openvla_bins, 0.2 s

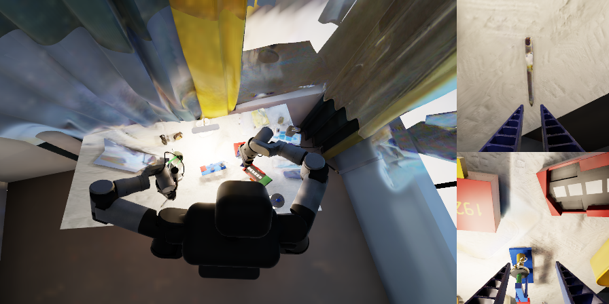R 65 53 1233, -26 36 90, 30 91 -28, 56. L -348 253 1201, -16 46 87, 76 62 -19, 23. Camera 1297, 1 -30 -95

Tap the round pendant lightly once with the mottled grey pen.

128 128 128 128 128 128 139 125 130 128 126 126 128 60
